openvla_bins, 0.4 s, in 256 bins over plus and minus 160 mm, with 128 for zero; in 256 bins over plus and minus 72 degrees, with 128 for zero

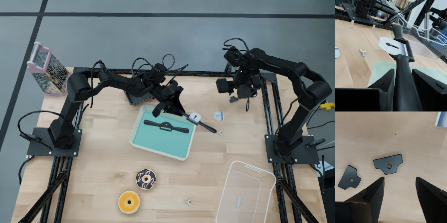R 300 -85 1102, -4 46 88, -99 11 -10, 34. L 57 6 1011, 75 66 -7, -52 52 -68, 18. Camera 1029, 1 -41 -91

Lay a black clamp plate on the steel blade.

133 131 140 127 120 114 103 128 128 128 128 128 128 0
